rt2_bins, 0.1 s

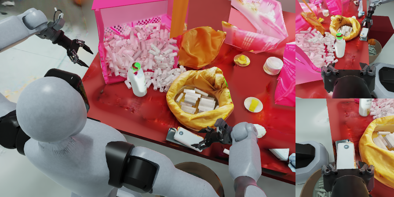R 376 -363 56, 13 61 -79, 98 -21 0, 83. L 498 221 305, 13 -66 -74, -98 -19 0, 86. Camera -252 -310 1275, 53 17 -83, 31 -95 1

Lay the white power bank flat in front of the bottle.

0 128 128 125 128 128 128 23 128 128 128 128 128 128 7
